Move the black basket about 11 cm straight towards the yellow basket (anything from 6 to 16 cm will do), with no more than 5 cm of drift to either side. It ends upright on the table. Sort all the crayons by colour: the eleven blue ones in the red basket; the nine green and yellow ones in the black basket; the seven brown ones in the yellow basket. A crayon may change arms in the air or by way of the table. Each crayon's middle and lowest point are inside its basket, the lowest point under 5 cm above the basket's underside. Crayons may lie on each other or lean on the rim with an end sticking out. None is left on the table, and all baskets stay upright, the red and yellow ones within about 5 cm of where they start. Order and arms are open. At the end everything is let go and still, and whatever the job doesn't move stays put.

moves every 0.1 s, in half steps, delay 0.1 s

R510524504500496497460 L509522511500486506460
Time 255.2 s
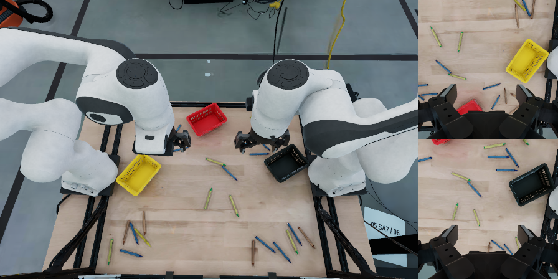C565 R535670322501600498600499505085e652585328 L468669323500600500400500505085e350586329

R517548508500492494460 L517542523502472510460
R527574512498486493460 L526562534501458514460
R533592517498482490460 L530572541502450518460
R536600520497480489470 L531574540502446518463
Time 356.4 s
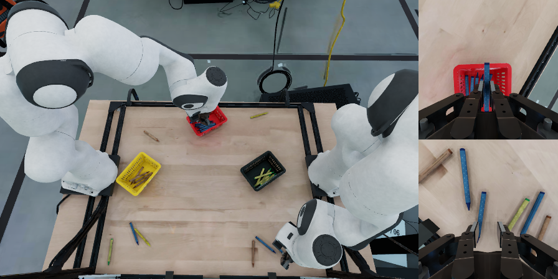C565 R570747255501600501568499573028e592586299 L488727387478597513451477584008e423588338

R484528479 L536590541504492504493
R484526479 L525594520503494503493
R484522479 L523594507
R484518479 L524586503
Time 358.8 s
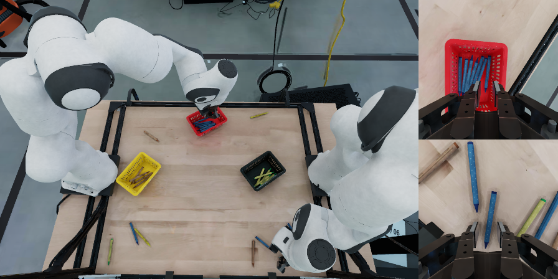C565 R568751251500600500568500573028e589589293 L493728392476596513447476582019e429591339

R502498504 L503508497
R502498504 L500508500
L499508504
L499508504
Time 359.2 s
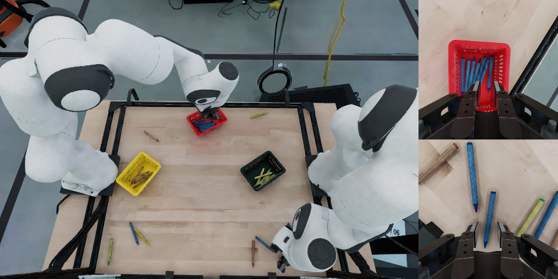C565 R568751252500600500568500573028e589589294 L494729391476596513448476582019e429592339

L502504504
L502502504
L504500504
L504498504
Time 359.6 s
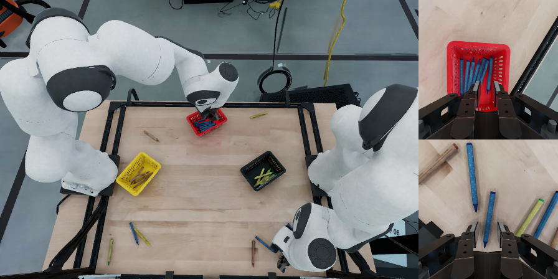C565 R568750252500600500568500573028e589589294 L493729391475596513448475582019e430592339

L504498504
L504498504
L504500504
L504500501
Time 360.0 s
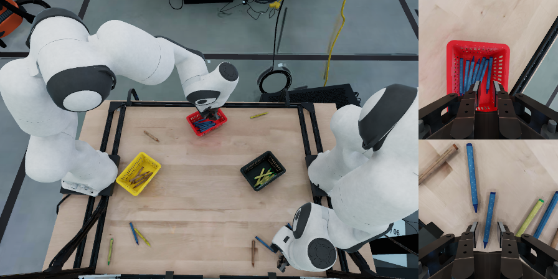C565 R568750252500600500569500573028e589589294 L493729391475596513448475581019e430592339

hold
hold
hold
hold
R501502499500498500472 L493502469503494500514
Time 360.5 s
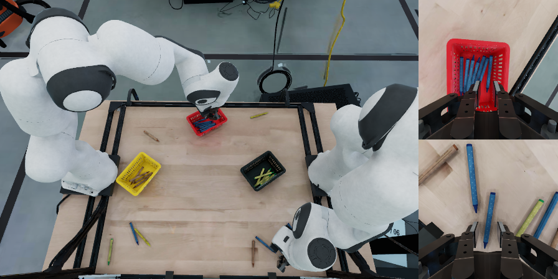C565 R568750252500600500569500573028e589589294 L494729392476596514448475581019e430592338

R501500499500498500472 L486504441506490497514
R501500499500498500476 L484504431506488497512
R501500499500498500486 L475504415506486497500
R500502500500498500493 L468498408504484496500
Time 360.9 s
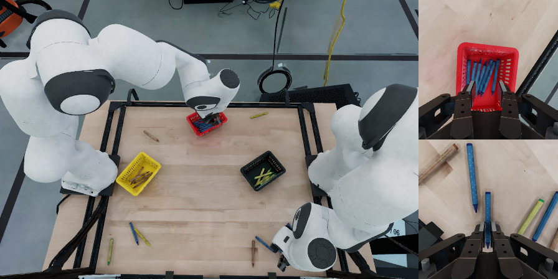C565 R568750252500600500568500573007e589589294 L494731384475596516443473578034e429591336

R500502500500500500493 L462492403505482494500
R499492501500500500493 L460490398505480494500
R499482501 L459490394505478491500
R499472501 L457490396505478491500
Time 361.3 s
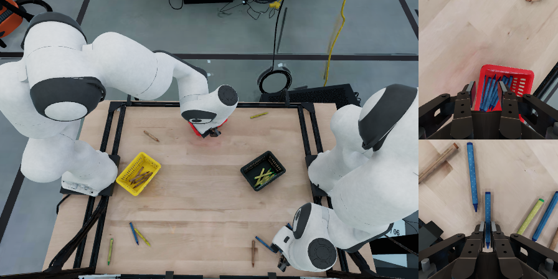C565 R568750252500600500568500573007e590588295 L491732371475595518436470571034e427589332

R485460519503504500493 L456490394505478491500
R473450535504510498493 L454492396505478491500
R464444548506514497493 L456492397505476491500
R455446564504518496493 L453492397505476491500
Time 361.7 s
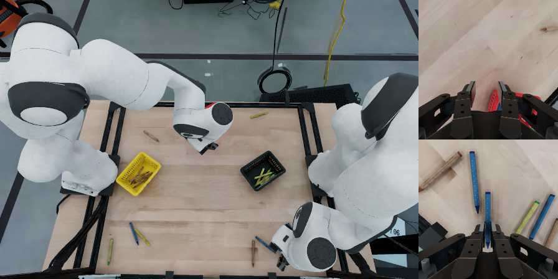C565 R565745254501600502570498572007e591586300 L487733357476595519427469562034e423587328

R449454573505522494493 L452494399505476491500
R448460577505522494493 L452494402505476491500
R450466579505524494493 L448494403507476490500
R450468576507524493493 L446492405507474490500
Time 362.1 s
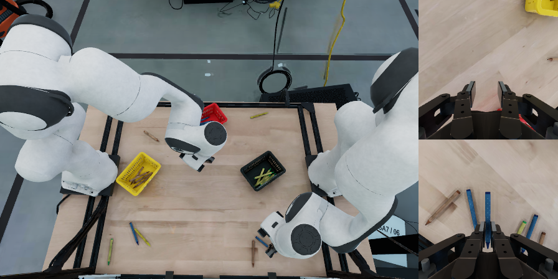C565 R556740265504600504577494564007e595582308 L483734342477595521420469551034e419585325

R452470573505524491493 L445492406507474490500
R449468573505526491493 L444492408507474490500
R445468572502526491493 L442492409507474490500
R442468569502528491493 L441492411507476490500
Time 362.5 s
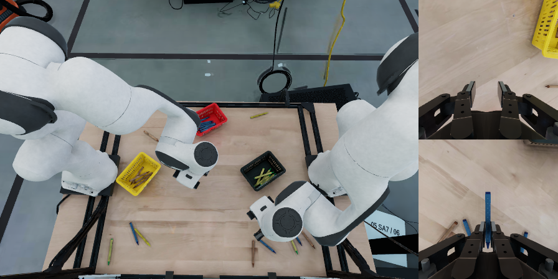C565 R549736277508599508583489554007e597580313 L477735329478595523413470539034e416584322

R441468568501528490493 L438494414507474490500
R441470565501528490493 L434494415507474490500
R442472563500528492493 L434494418507474490500
R441478565500528492493 L431494421507474490500
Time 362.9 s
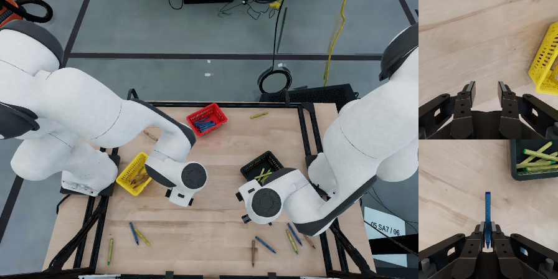C565 R541732289513599508589485543007e598580317 L469736316479595525407473526034e413583319

R442484566500530492493 L429492421507474490500
R444490568498530490493 L429492424507474490500
R442494569497530492493 L426492424507474490500
R442500569497530492493 L423494424505472491500
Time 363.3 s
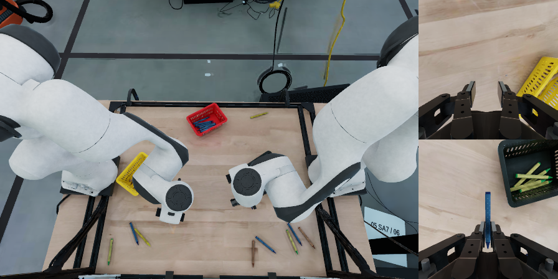C565 R533729301516598507594482530007e596580320 L461737304480594527404476513034e410582316

R442506569497530492493 L422494426505472491500
R442510569498530493493 L418494427505472491500
R441512571497530494493 L415494430505472491500
R441512571497530494493 L413494432504472493500
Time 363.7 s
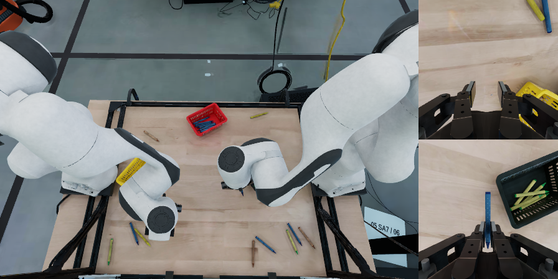C565 R525728315518598505597481515007e593580323 L450738292482594530402481499034e407582313

R442512572496530496493 L414492434502472491500
R442512575496530496493 L412492436502472491500
R444512573497530497493 L412492439505472491500
R444512576496530499493 L411492440505472491500
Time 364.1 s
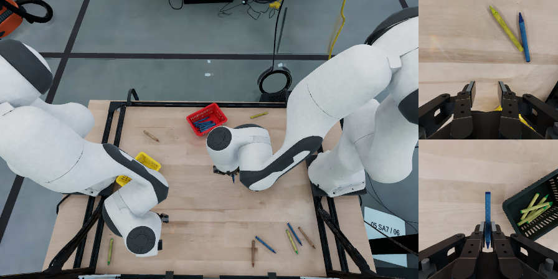C565 R519728326519598502598481503007e589582325 L440738283483594531402486488034e405582310

R444512576497530500493 L410494442504472493500
R445512577497530500493 L410494444504474493500
R447512579499530501493 L408496446505474494500
R447512582497530503493 L409496449505476494500
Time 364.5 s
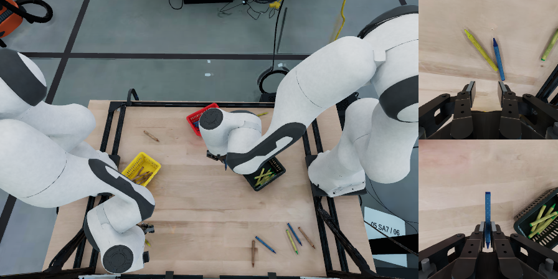C565 R513728339517599500598483489007e585583328 L429739273484594532403491476034e402582307

R448514580497530503493 L409498449505476494500
R447514582499530504493 L410500450507476495500
R446514583499528504493 L410502450507476495500
R446514583499528507493 L414504449507478495500
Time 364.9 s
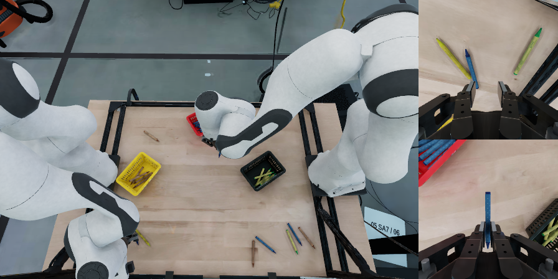C565 R507728354514599498595486474007e581585332 L415739265486593532406498465034e399582304

R446514586499528507493 L428514461506480497500
R447516587500528508493 L439522472506484500500
R446516589502526510493 L451530482504486501500
R444516590502526510493 L464534492503488503500
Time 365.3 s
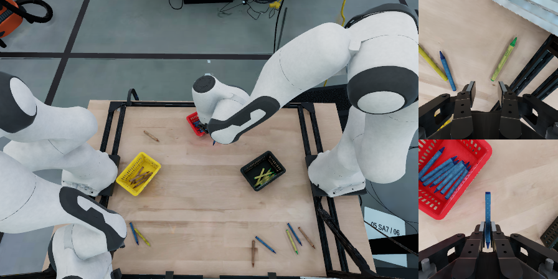C565 R503728365511599497592489463007e578587335 L408741261486593534408501460034e398584300

R444518590503526511493 L474534498500492503500
R444518590503526511493 L480532501500494503500
R445522593503526511493 L485526502
R443526594503524511493 L489522503
